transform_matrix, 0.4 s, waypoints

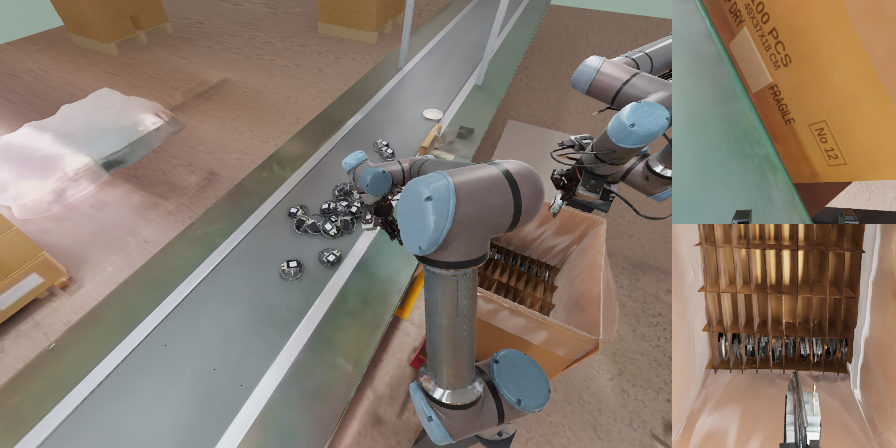R 90 -6 345, 7 -37 -93, 98 18 0, 8. L 432 247 122, -56 -7 -82, -79 33 51, 49. Camera 143 874 958, 44 -49 -75, -76 -65 -2
right matrix: -0.162 0.985 0.068 0.090 0.912 0.175 -0.371 -0.006 -0.377 0.002 -0.926 0.345; gripper: 0.008
left matrix: -0.232 -0.794 -0.562 0.432 -0.942 0.327 -0.074 0.247 0.242 0.512 -0.824 0.122; gripper: 0.049

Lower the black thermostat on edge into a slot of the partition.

right matrix: -0.162 0.984 0.067 0.090 0.912 0.175 -0.372 -0.006 -0.378 0.001 -0.926 0.345; gripper: 0.000
left matrix: -0.134 -0.989 -0.069 0.579 -0.991 0.135 -0.015 0.386 0.024 0.066 -0.998 0.094; gripper: 0.048
